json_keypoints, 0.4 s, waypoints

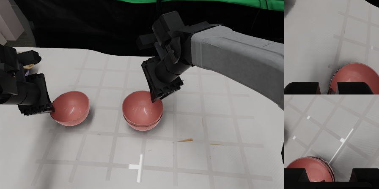R 431 -10 75, 33 37 -87, 49 -86 -18, 24. L 415 306 52, 59 -4 -81, 14 -98 15, 2. Camera 65 20 535, 64 2 -77, -1 -100 -4
{"right": {"points": [391.0, -53.8, 179.0, 420.4, 9.0, 78.7, 441.6, -28.2, 71.0]}, "left": {"points": [344.7, 310.9, 149.4, 416.6, 294.9, 54.0, 413.5, 316.7, 50.6]}}

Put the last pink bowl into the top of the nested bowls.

{"right": {"points": [391.2, -53.5, 201.2, 420.7, 9.2, 100.8, 441.9, -28.2, 93.2]}, "left": {"points": [345.7, 308.9, 168.4, 417.0, 293.4, 72.5, 414.4, 313.0, 69.5]}}
